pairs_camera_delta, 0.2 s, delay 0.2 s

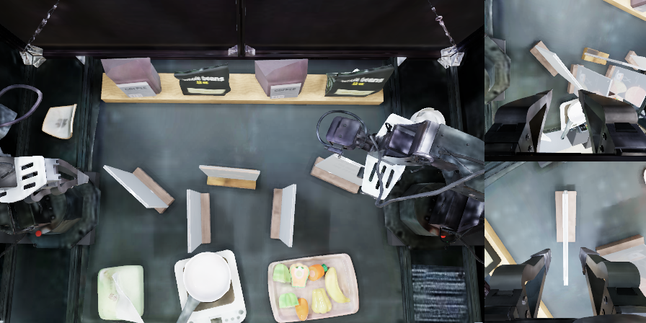R 253 6 646, 0 14 99, -41 90 -12, 32. L -304 36 579, 41 1 91, 89 -23 -39, 32. Camera 865, 0 -14 -99

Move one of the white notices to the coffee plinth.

R: position x=+0 y=+6 z=+38 rotation rx=+0.0 ry=+0.2 rz=-0.3 grip=+1 | L: position x=+0 y=+0 z=+0 grip=+1
